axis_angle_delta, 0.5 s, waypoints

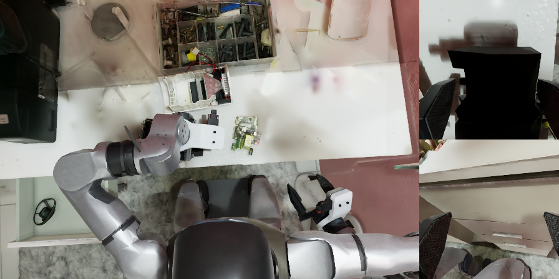R 109 -195 -12, 82 34 -46, 19 -92 -33, 81. L 227 65 37, 1 -12 -99, -99 14 -3, 69. Camera 151 -6 703, 11 5 -99, -6 -100 -5

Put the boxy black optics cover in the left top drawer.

right position: 0.0 0.0 0.0; rotation: -1.00 -0.02 0.05 0.1; gripper: 8.2
left position: -0.1 0.1 3.7; rotation: -0.91 -0.05 -0.41 1.5; gripper: 2.8
